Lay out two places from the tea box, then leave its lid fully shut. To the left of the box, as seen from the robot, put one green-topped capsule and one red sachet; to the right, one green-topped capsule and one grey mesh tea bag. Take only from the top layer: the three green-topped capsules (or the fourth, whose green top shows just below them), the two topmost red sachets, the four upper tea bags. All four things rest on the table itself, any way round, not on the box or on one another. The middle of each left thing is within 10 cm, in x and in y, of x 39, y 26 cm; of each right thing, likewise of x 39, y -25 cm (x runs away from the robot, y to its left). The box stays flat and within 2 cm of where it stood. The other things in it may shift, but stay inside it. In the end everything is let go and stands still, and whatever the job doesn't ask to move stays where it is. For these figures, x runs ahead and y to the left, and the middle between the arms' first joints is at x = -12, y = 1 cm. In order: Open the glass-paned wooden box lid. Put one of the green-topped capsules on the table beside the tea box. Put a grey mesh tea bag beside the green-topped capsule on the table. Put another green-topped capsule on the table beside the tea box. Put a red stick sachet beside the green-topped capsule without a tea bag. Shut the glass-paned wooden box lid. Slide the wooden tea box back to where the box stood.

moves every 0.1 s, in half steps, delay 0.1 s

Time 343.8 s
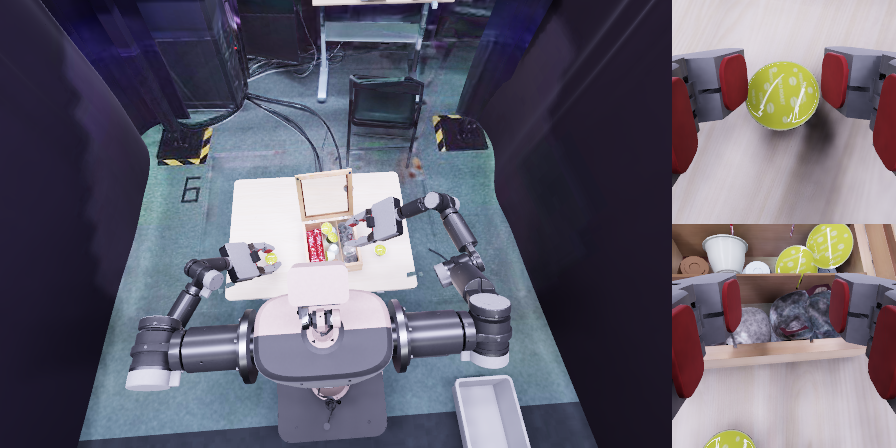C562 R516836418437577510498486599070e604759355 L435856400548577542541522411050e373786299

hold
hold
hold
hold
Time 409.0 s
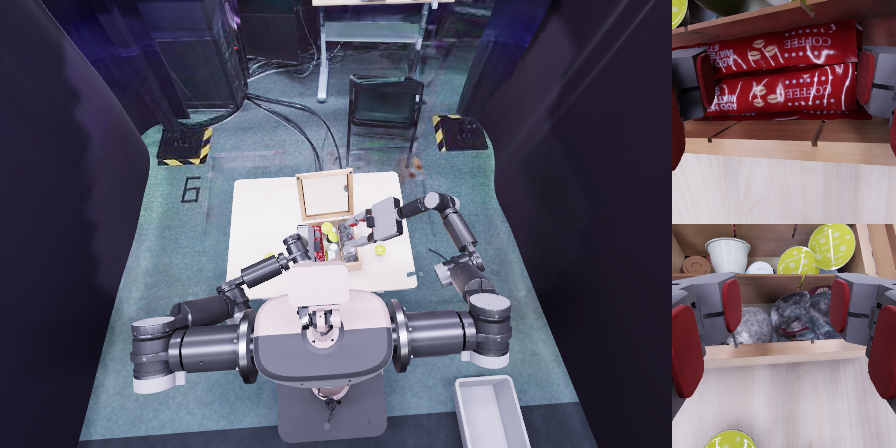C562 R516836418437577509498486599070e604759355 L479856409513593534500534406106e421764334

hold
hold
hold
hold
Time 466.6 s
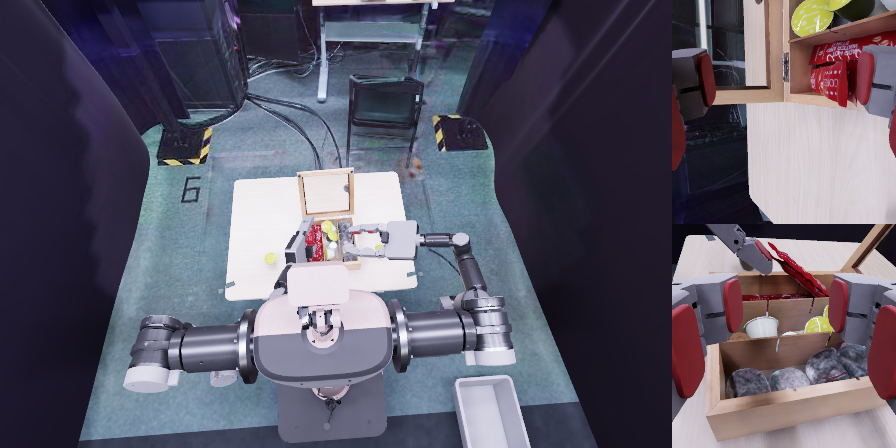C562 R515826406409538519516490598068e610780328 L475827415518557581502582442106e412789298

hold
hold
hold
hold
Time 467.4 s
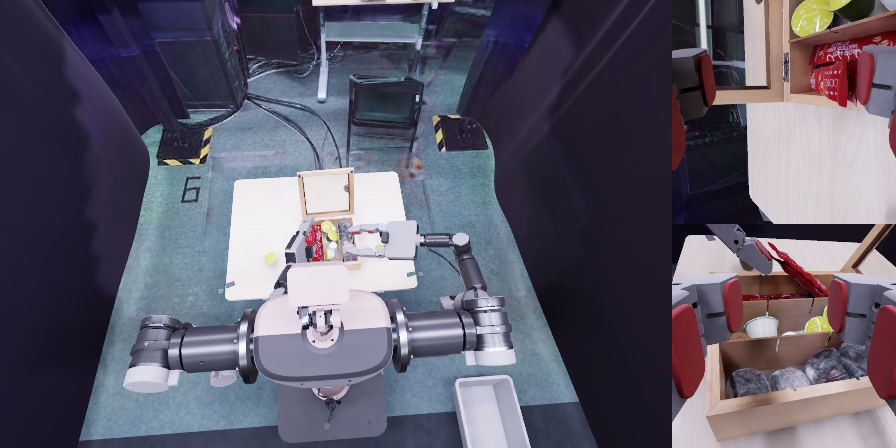C562 R515826406409538519516490598071e610780328 L475827415518557581502582442106e412789298

hold
hold
L500502502
L500502504
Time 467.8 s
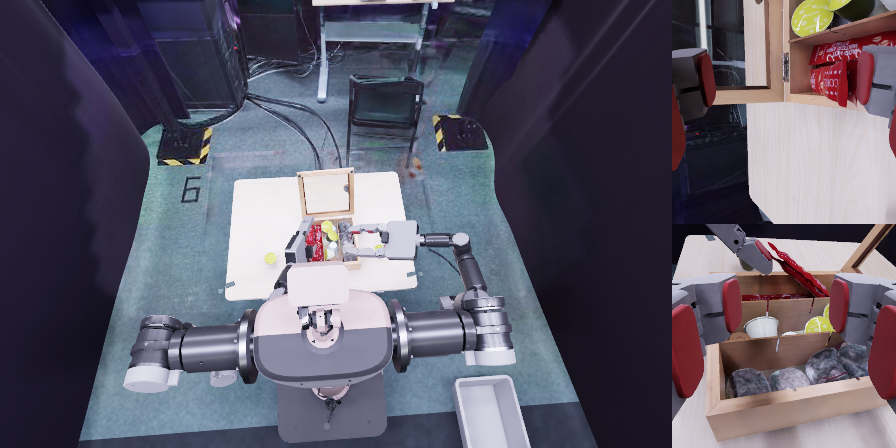C562 R515826406409538519516490598070e610780328 L475827415518556581503582442106e412789298

L500504506e523498480
L500504506e530496476
L498508502494498500500
L500506502492500499500
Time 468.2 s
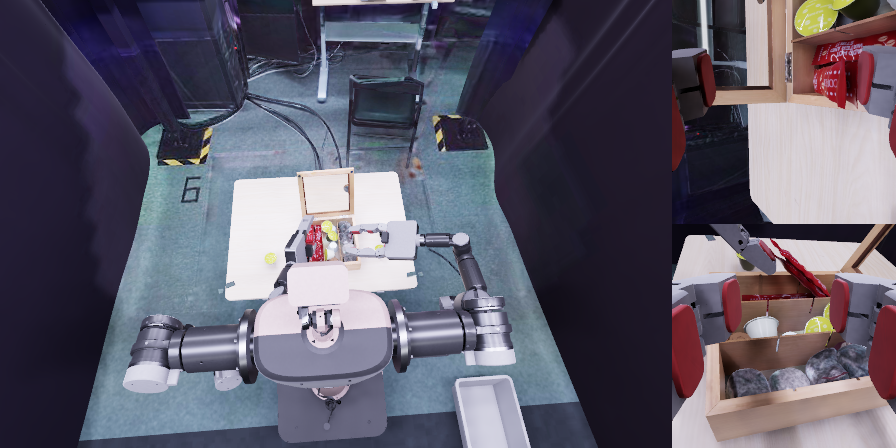C562 R515826406409538519516490598070e610780328 L475827416518557580503581442106e415789296

L502502502494502498500
L500504502494502498500
L500504502492500499500e518494501
L500504502494500500500e520492501
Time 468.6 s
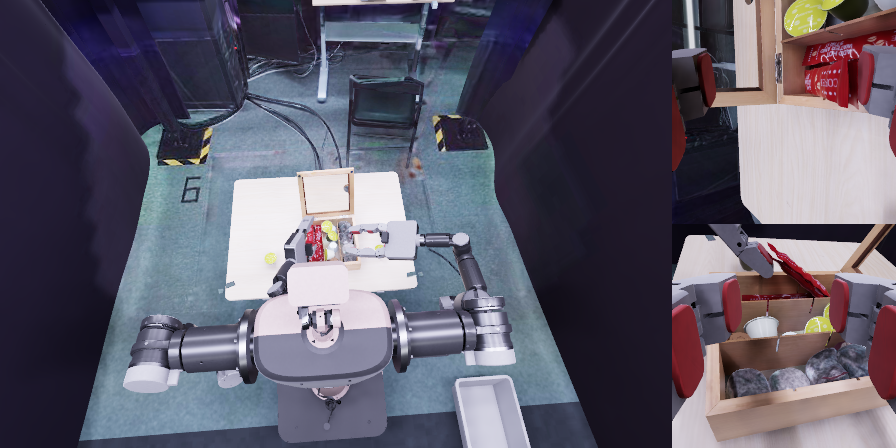C562 R515826406409538519516490598069e610780328 L475829417519561577502578438106e416788297

L502504502494500498500
L500506500492500499500
L500504502494500500500
L502502502494502498500
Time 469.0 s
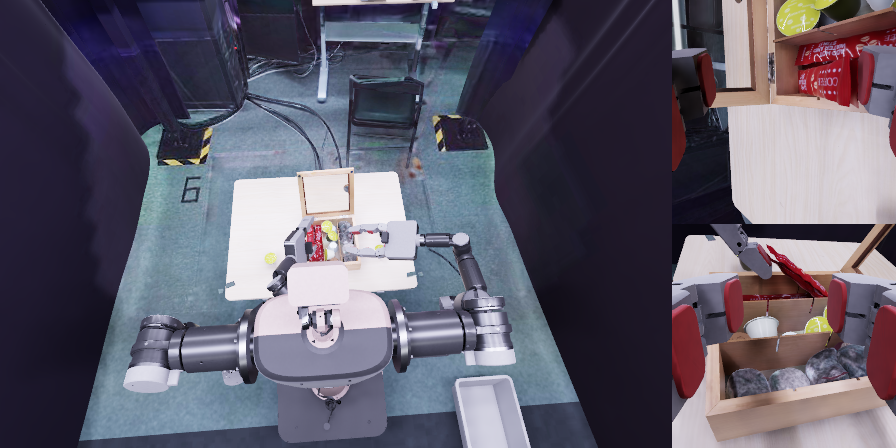C562 R515826406409538519516490598068e610780328 L475830417519565574502575434106e420787299

L500504502494502498500
L500502502494500498500
L500504502492500499500e494496526
L502504502492500499500e490496529
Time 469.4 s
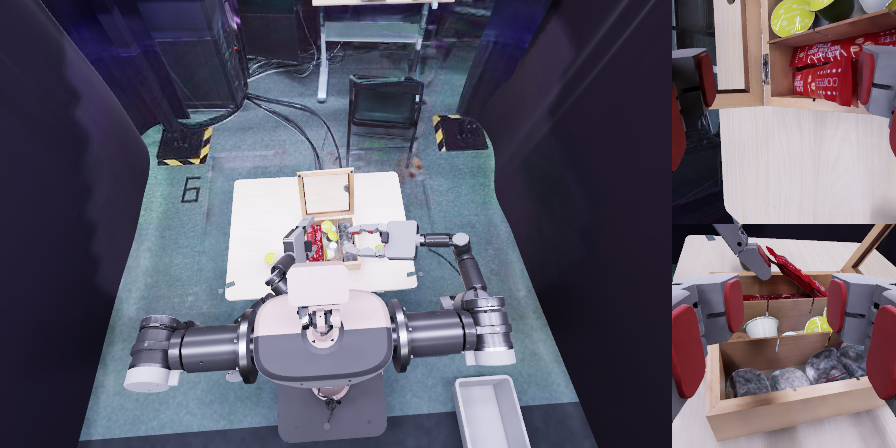C562 R515826406409538519516490598069e610780328 L475831417521568570503571430106e420786301

L502500504496502500500
L500502502494502498500
L500504502494500498500
L500502504494500500500
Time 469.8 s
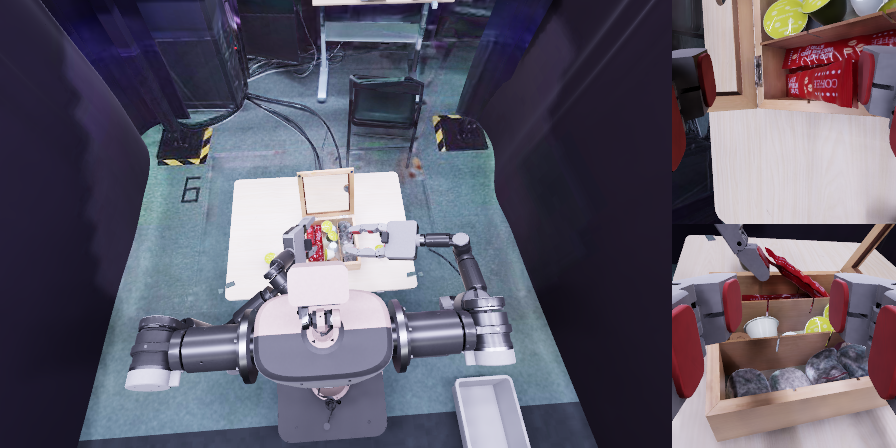C562 R515826406409538519516490598071e610780328 L475832417522571567503568426106e419784307

L500504502494500500500e490494527
L500504502494500498500e484494529
L498504502494502500500
L500502502494502500500
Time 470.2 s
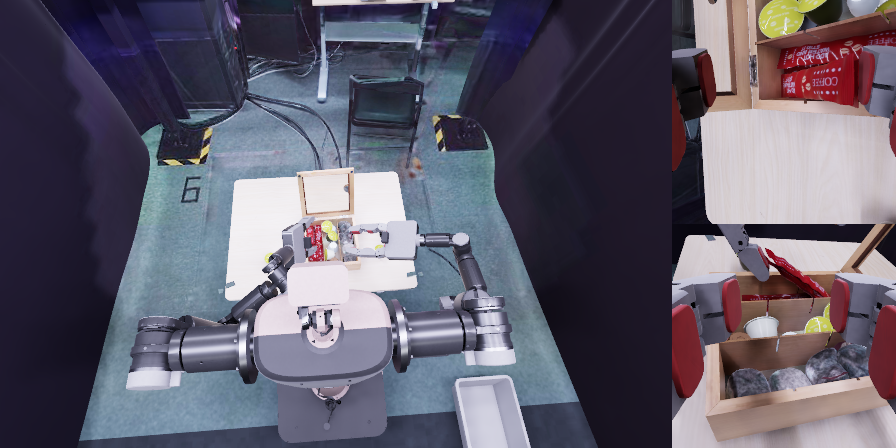C562 R515826406409538519516490598070e610780328 L475832417523574563503564423106e418783310

L500504502494500500500
L500504502494500500500
Le487496521
Le485498515
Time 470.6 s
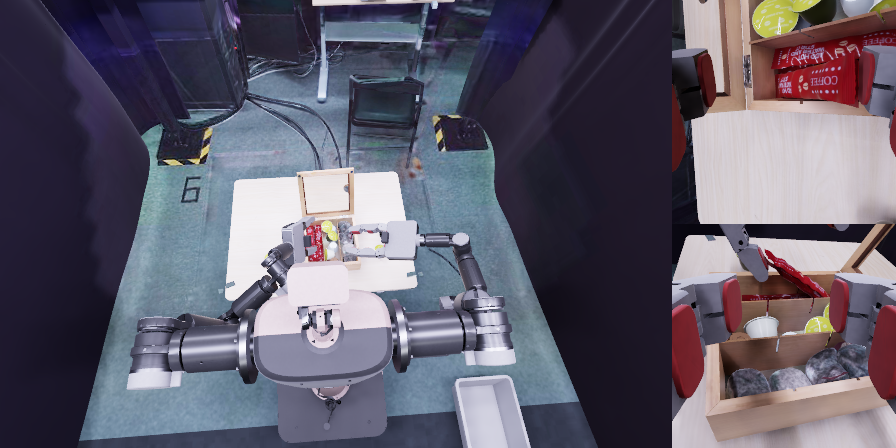C562 R515826406409538519516490598069e610780328 L475833417523577560503561421106e419782313

hold
hold
hold
hold
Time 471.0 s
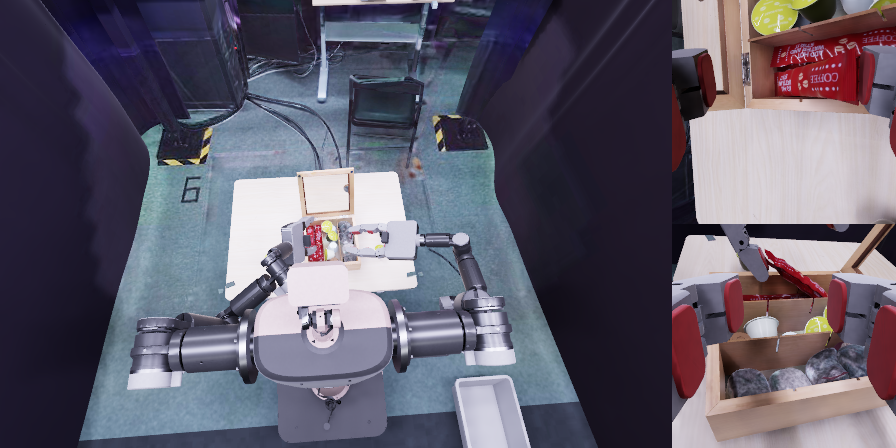C562 R515826406409538519516490598068e610780328 L474834417523577560503561420106e417782315

hold
hold
hold
hold
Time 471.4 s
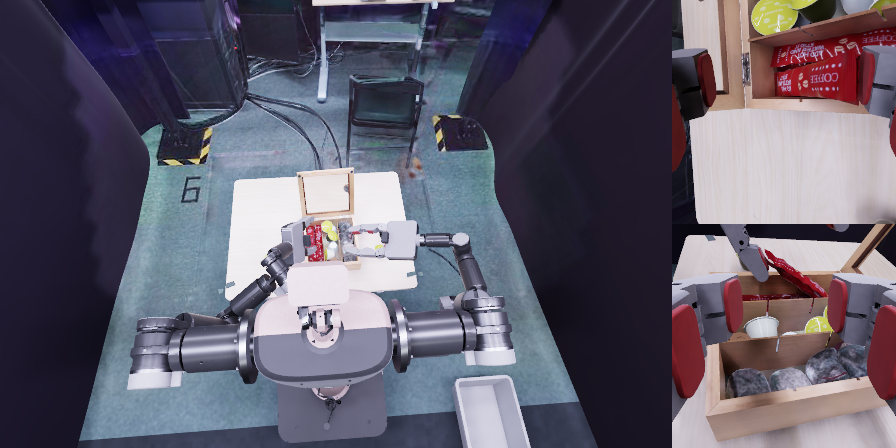C562 R515826406409538519516490598069e610780328 L474834417523577560503561420106e417782315

hold
hold
hold
hold
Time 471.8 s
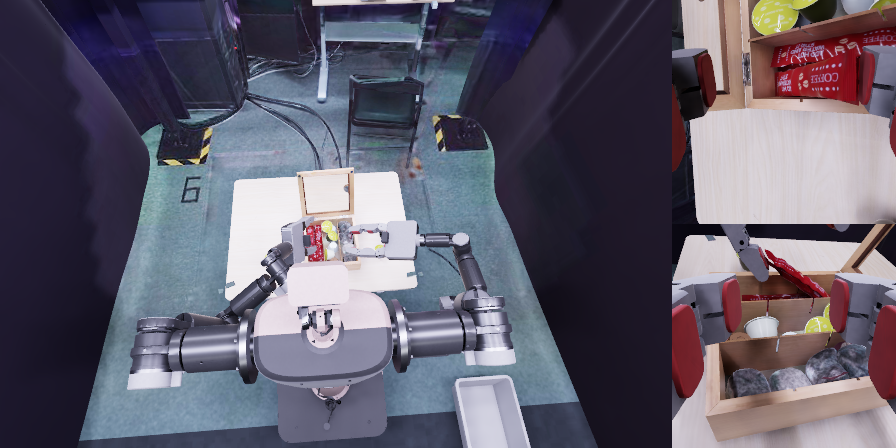C562 R515826406409538519516490598070e610780328 L474834417523577560503561420106e417782315

hold
hold
hold
hold
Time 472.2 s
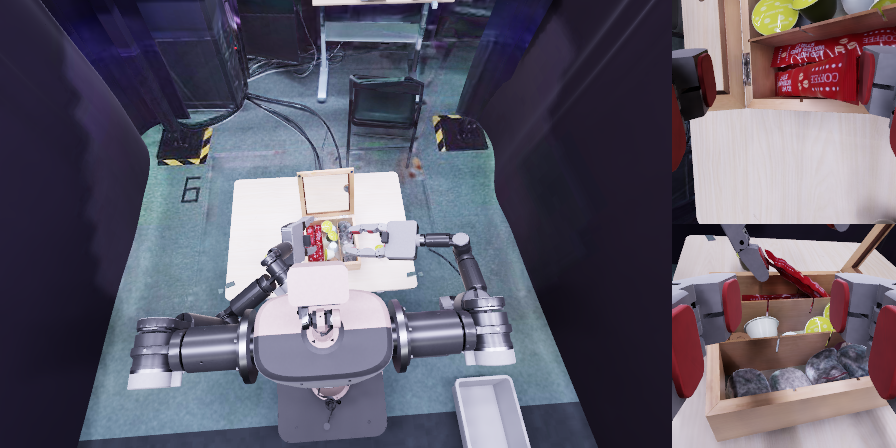C562 R515826406409538519516490598069e610780328 L474834417523577560503561421106e417782315

hold
hold
hold
hold
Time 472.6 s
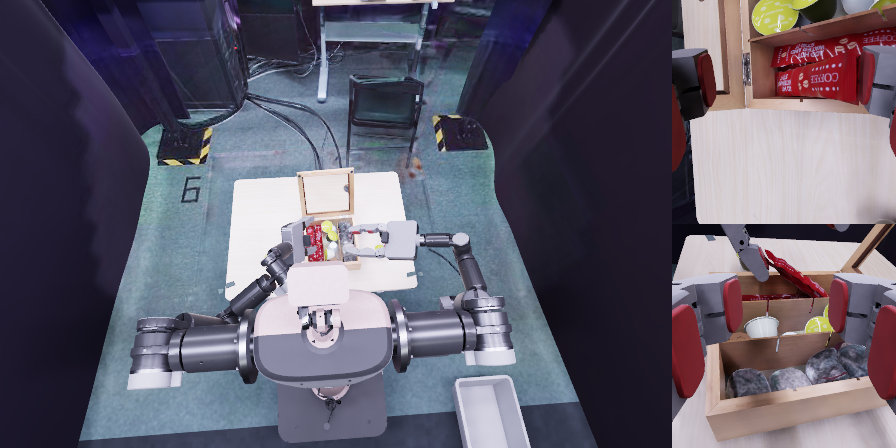C562 R515826406409538519516490598068e610780328 L474833417523577560503561421106e417782315

hold
hold
hold
hold
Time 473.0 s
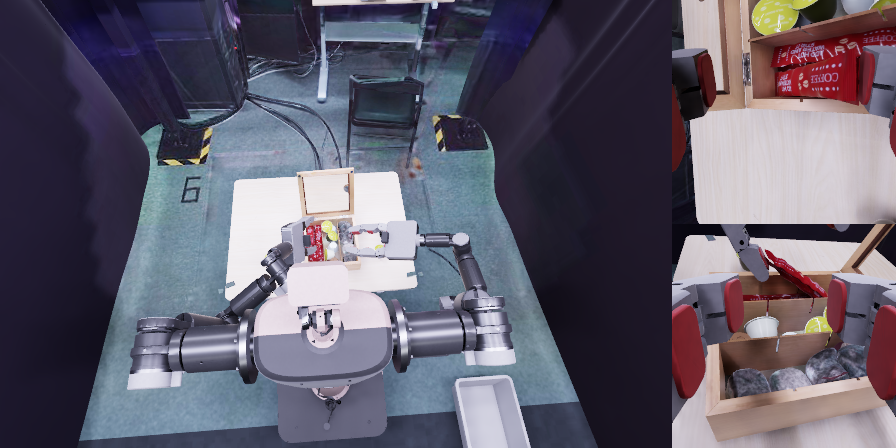C562 R515826406409538519516490598069e610780328 L474833417523577560503561421106e417782315

hold
hold
hold
hold
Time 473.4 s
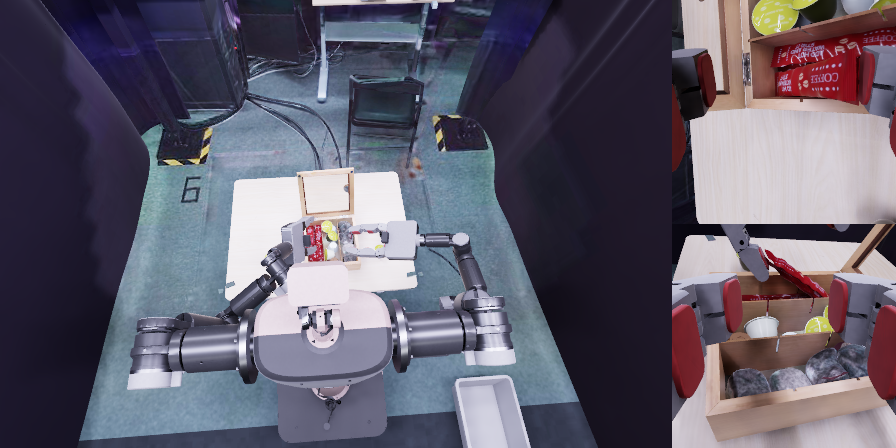C562 R515826406409538519516490598071e610780328 L474833417523577560503561421106e417782315

hold
hold
hold
hold
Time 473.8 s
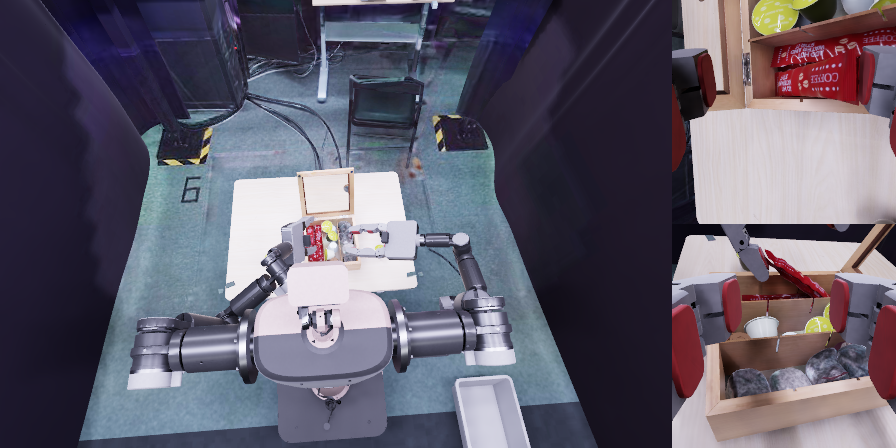C562 R515826406409538519516490598070e610780328 L474833417523577560503561421106e417782315

hold
hold
hold
hold
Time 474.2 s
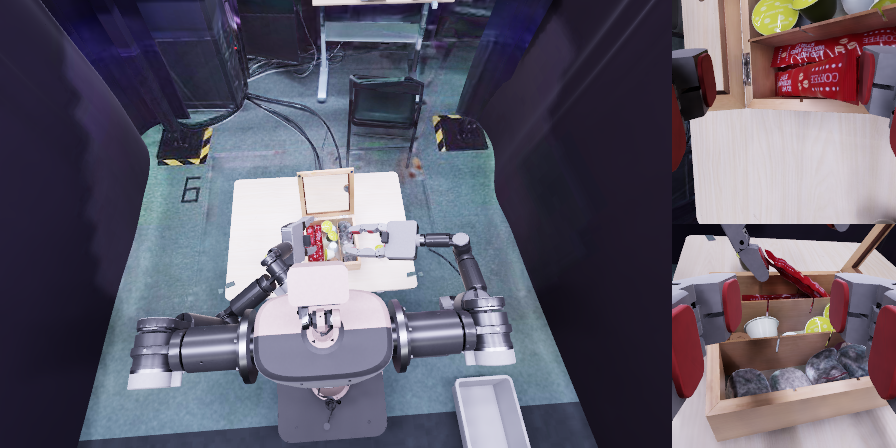C562 R515826406409538519516490598069e610780328 L474833417523577560503561421106e417782315

hold
hold
hold
hold
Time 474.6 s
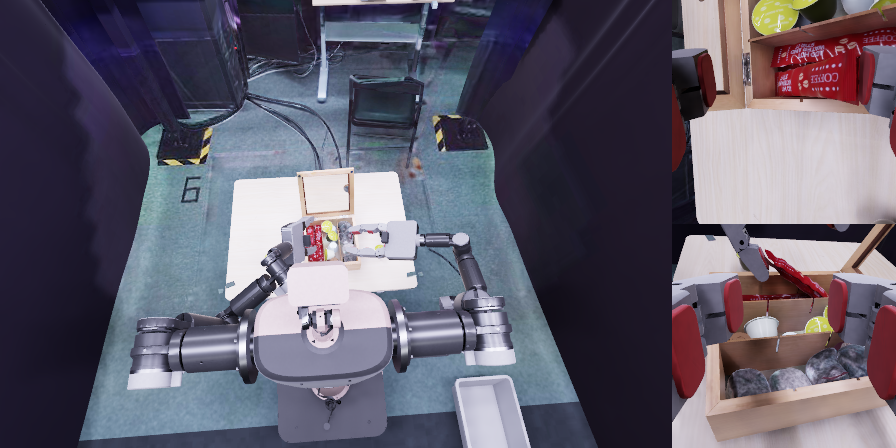C562 R515826406409538519516490598068e610780328 L474833417523577560503561421106e417782315

hold
hold
hold
hold
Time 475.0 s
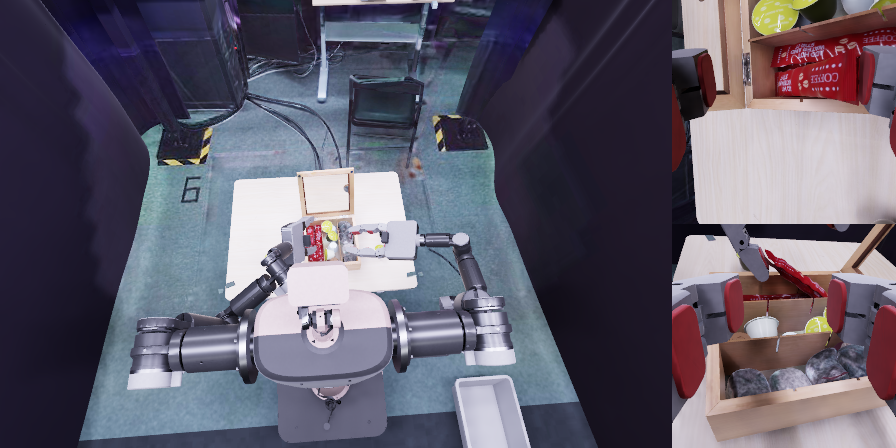C562 R515826406409538519516490598071e610780328 L474833417523577560503561421106e417782315

hold
hold
hold
hold
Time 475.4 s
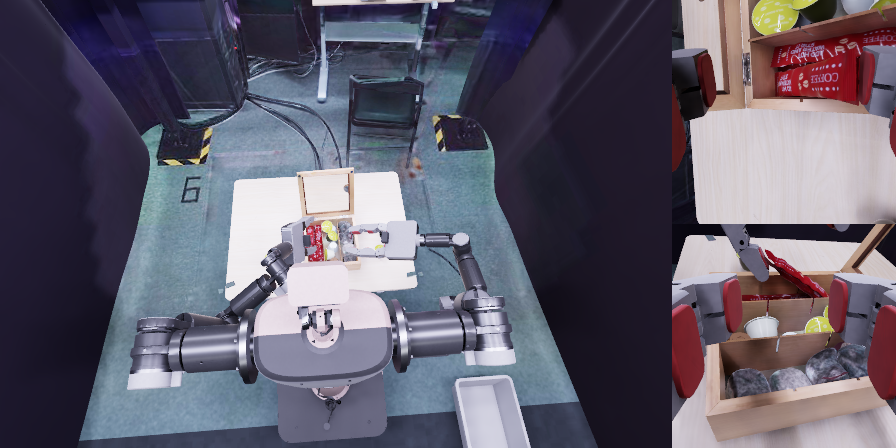C562 R515826405409538519516490598070e610780328 L474833417523577560503561421106e417782315

hold
hold
hold
hold
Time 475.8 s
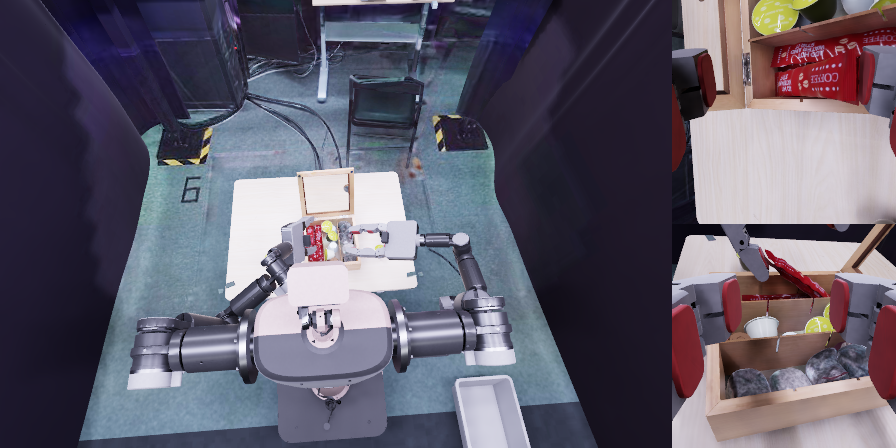C562 R515826405409538519516490598070e610780328 L474833417523577560503561421106e417781315

L500502500496500498500
L502504500494500498500
L500504502494500500500
L500504500492502499500e488490527
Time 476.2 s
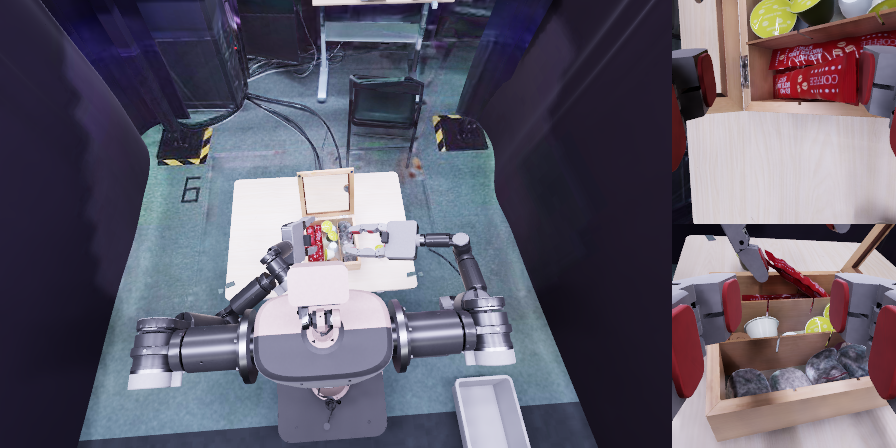C562 R515826405409538519516490598069e610780328 L475834417524578558503559419106e417781316

L500504500492502497500e482488529
L500502502494500498500
L500504502494500500500
L500506500492500499500
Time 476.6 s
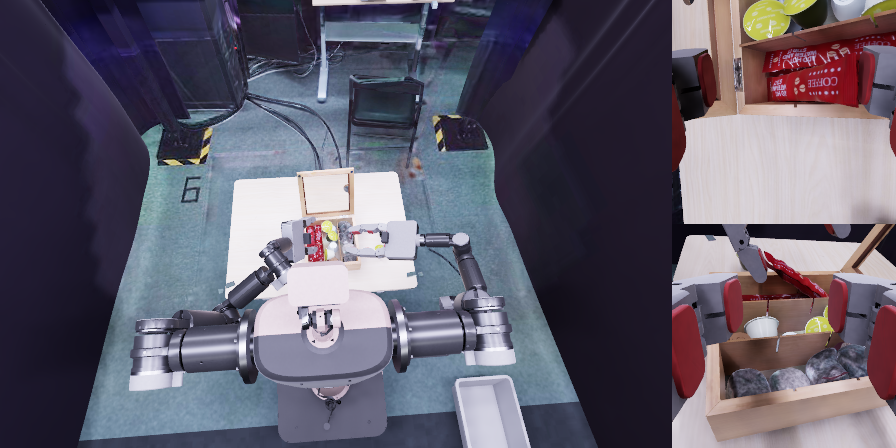C562 R515826405409538519516490598068e610780328 L475835417525581554503555416106e415779321

L500504500492500497500e486488525
L502502500494502498500e480488529
L498504502494502500500
L500504500492500499500
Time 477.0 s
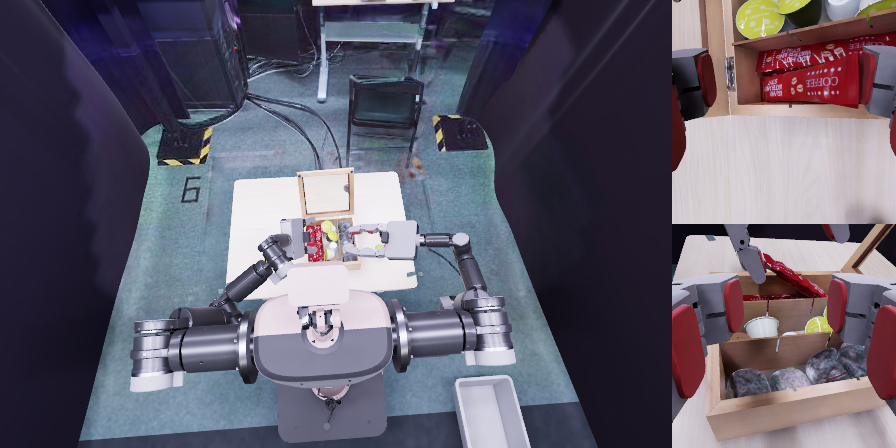C562 R515826405409538519516490598069e610780328 L475836417526583549503550414106e414776325

L500504500492500499500
L502502500494500500500
L502504500494500500500e486484525
L502504500492500499500e482482529
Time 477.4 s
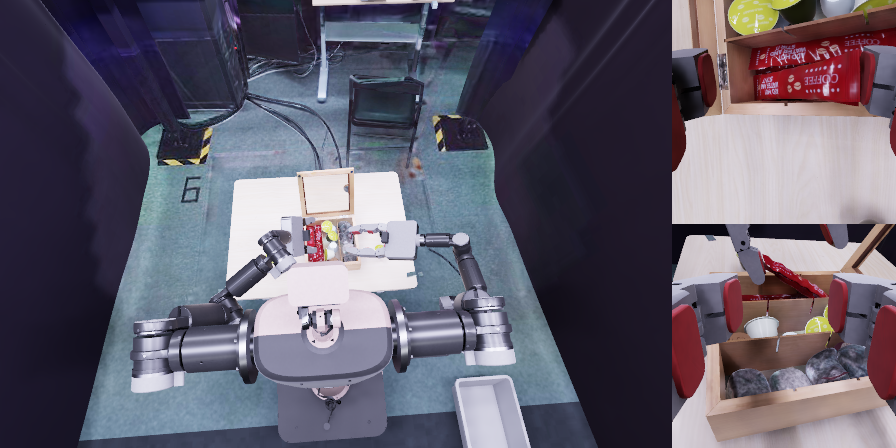C562 R515826405409538519516490598070e610780328 L475837417526585545503546411106e414774328

L496504502492500499500
L500502500494500500500
L502504500494500500500
L502504500492500497500e491480521
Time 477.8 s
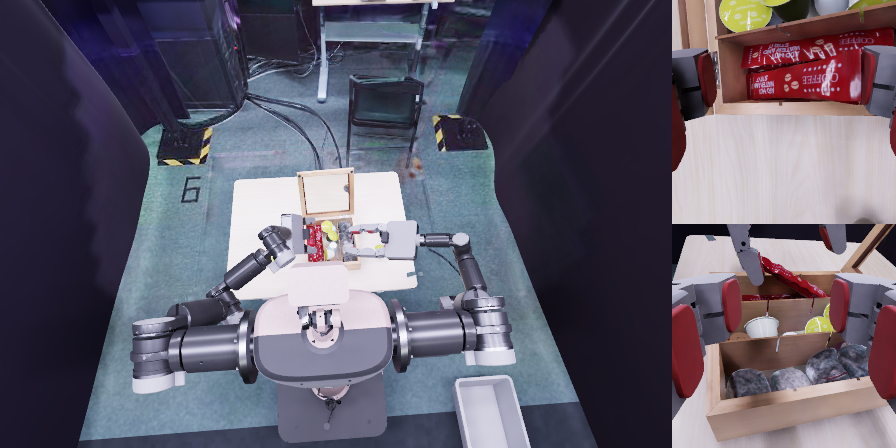C562 R515826405409538519516490598071e610780328 L475838417526588541503541409106e412770333

L502504498492500497500e486478525
L498502500494502500500
L500502500494502500500
L502504500492500499500
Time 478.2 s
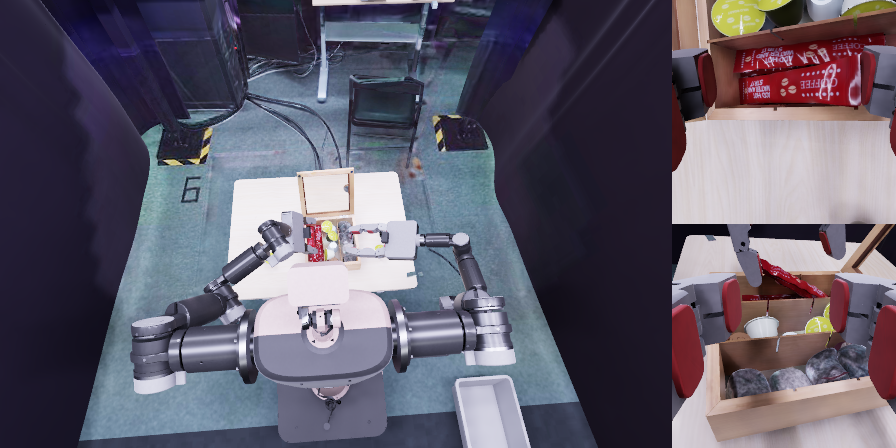C562 R515826405409538519516490598069e610780328 L475839417527589536503537407106e411767336

hold
hold
hold
hold
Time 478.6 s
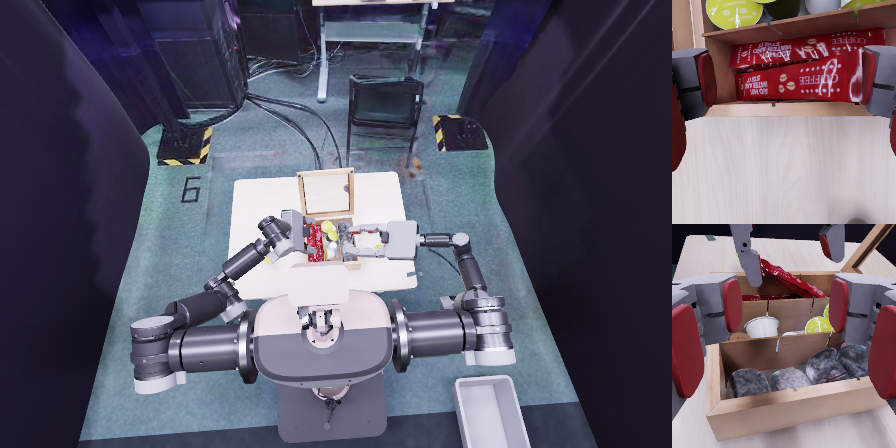C562 R515826405409538519516490598068e610780328 L475840417526590534503534406106e412765338

hold
hold
hold
hold
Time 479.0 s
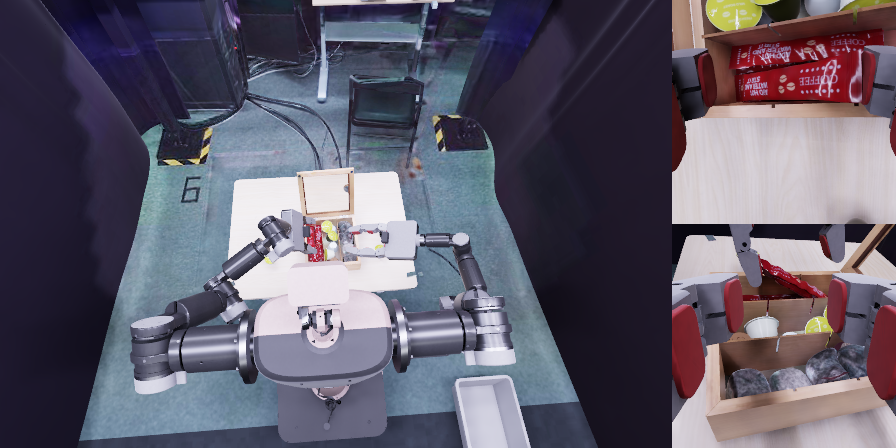C562 R515826405409538519516490598068e610780328 L475840417527590534503534406106e412765338

hold
hold
hold
hold
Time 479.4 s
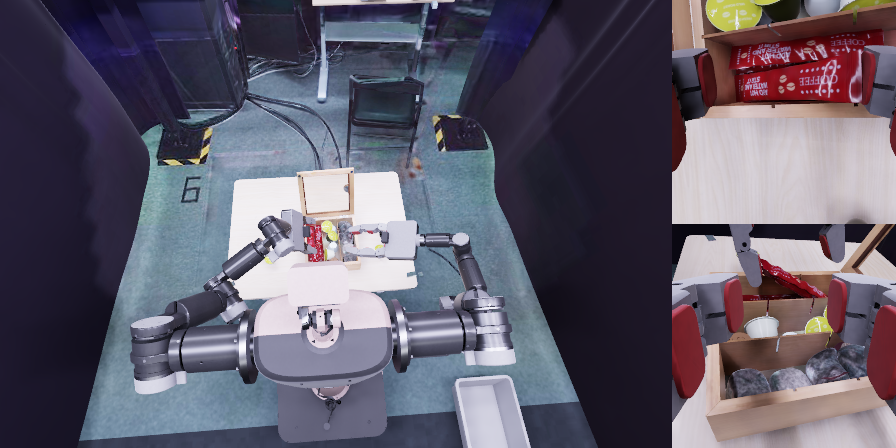C562 R515826405409538519516490598069e610780328 L475840417527590534503534406106e412765338

hold
hold
hold
hold
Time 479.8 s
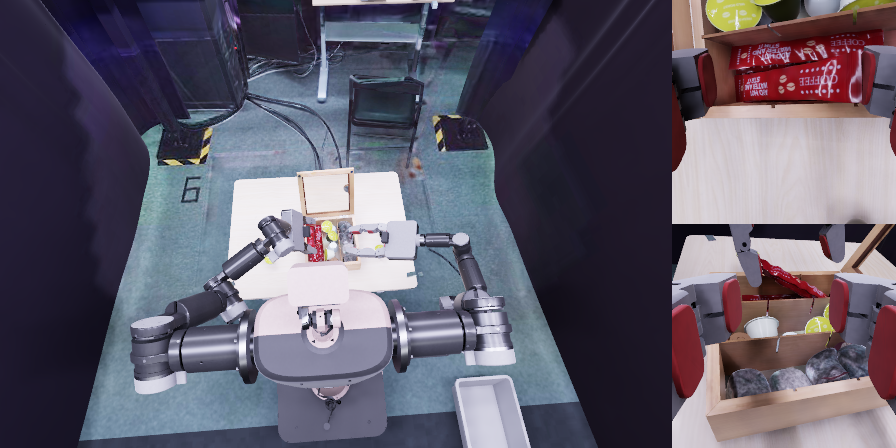C562 R515826405409538519516490598070e610780328 L475840417527590534503534406106e412765338

hold
hold
hold
hold
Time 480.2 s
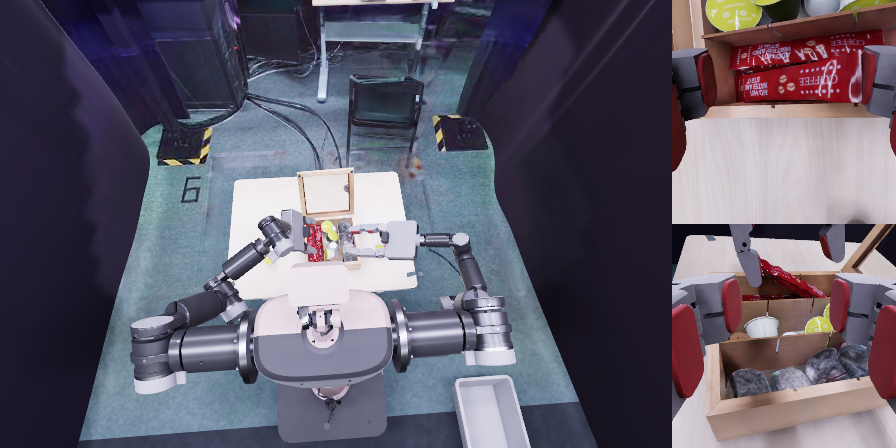C562 R515826405409538519516490598070e610780328 L475840417527590534503534406106e412765338

hold
hold
hold
hold
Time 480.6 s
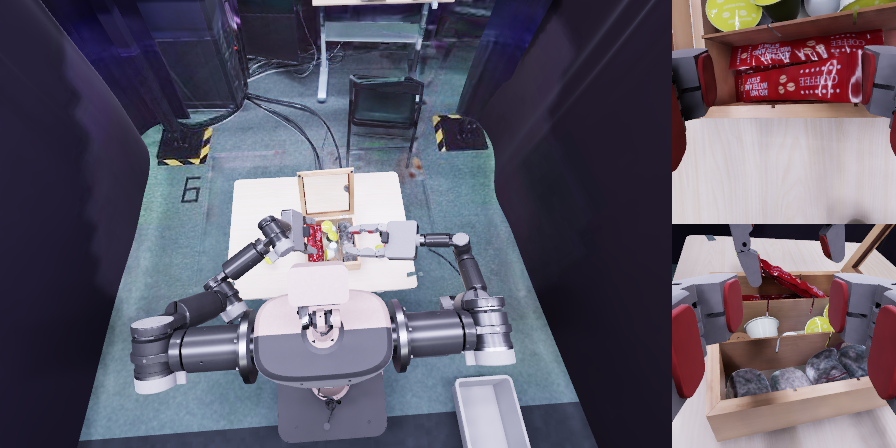C562 R515826405409538519516490598068e610780328 L475840417527590534503534406106e412765338

hold
hold
hold
hold
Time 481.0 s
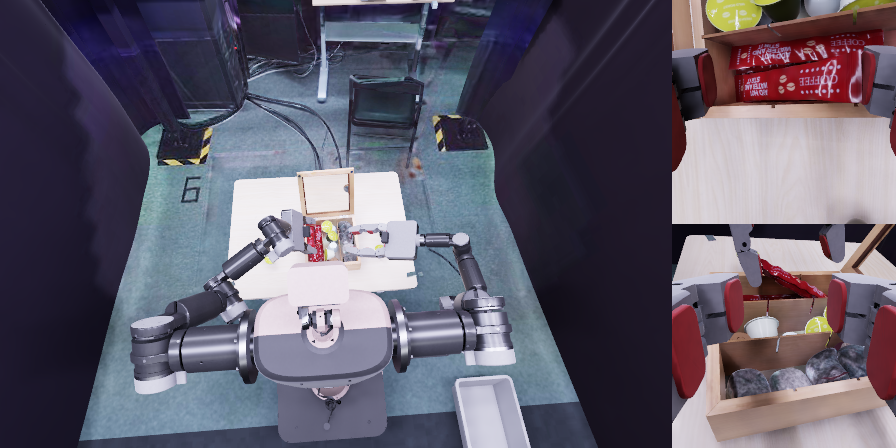C562 R515826405409538519516490598069e610780328 L475840417527590534503534406106e412765338

hold
hold
hold
hold
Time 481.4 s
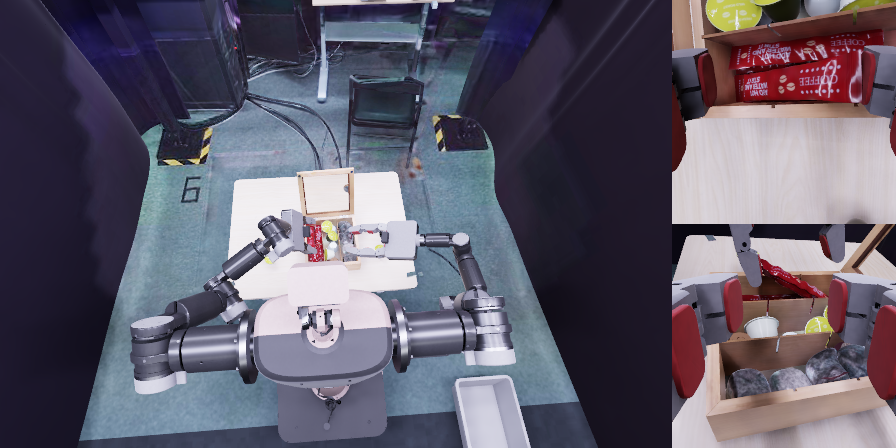C562 R515826405409538519516490598069e610780328 L475840417527590534503534406106e412765338

hold
hold
hold
hold
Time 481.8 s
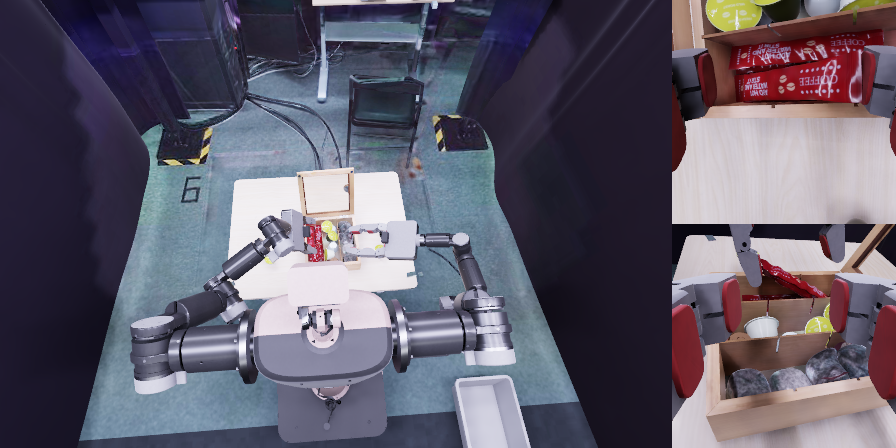C562 R515826405409538519516490598070e610780328 L475840417527590534503534406106e412765338

hold
hold
hold
hold
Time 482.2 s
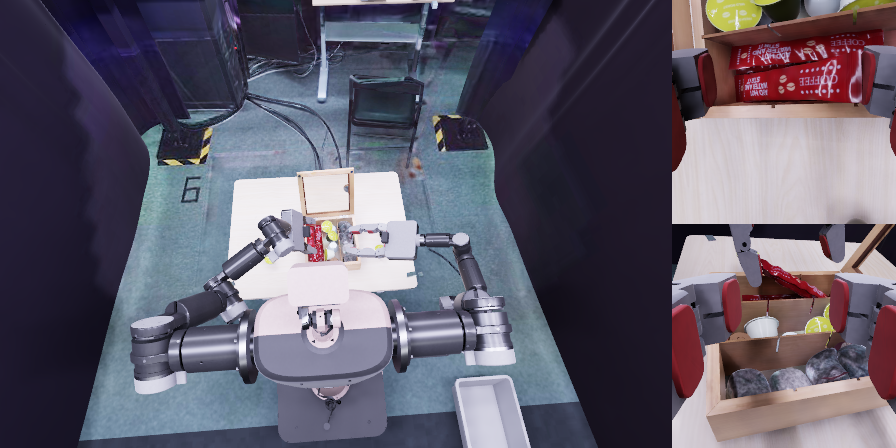C562 R515826405409538519516490598069e610780328 L475840417527590534503534406106e412765338

hold
hold
hold
hold
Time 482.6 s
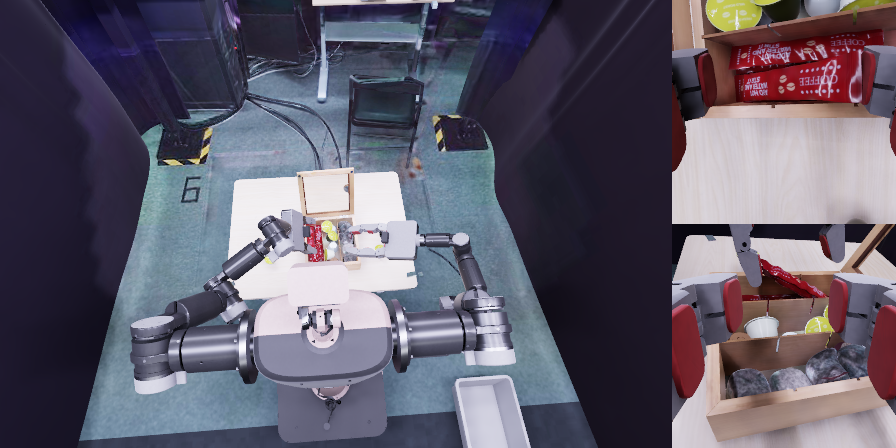C562 R515826405409538519516490598068e610780328 L475840417527590534503534406106e412765338

hold
hold
hold
hold
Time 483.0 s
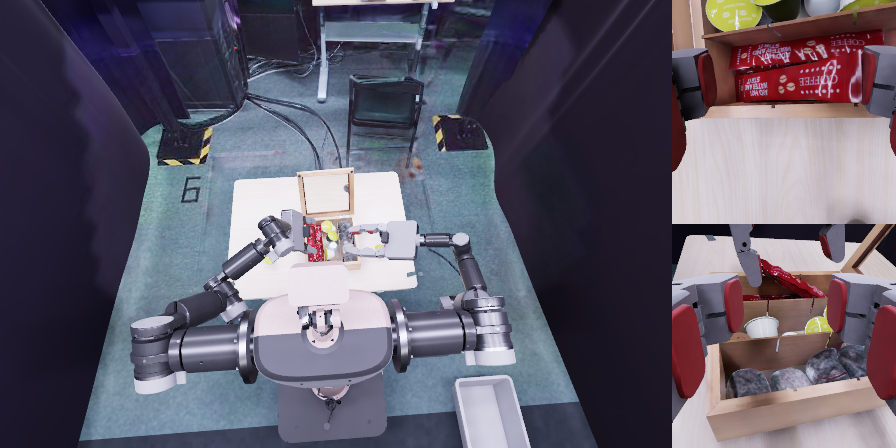C562 R515826405409538519516490598068e610780328 L475840417527590534503534406106e412765338

hold
hold
hold
hold
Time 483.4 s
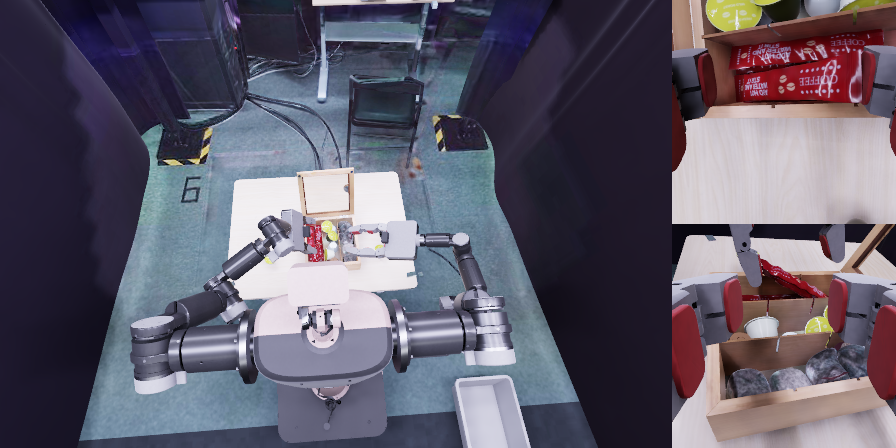C562 R515826405409538519516490598070e610780328 L475840417527590534503534406106e412765338

hold
hold
hold
hold
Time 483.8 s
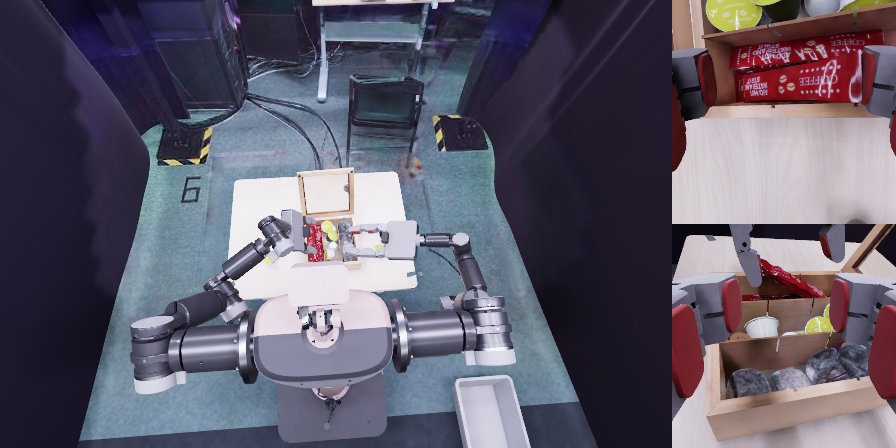C562 R515826405409538519516490598070e610780328 L475840417527590534503534406106e412765338

hold
hold
hold
hold
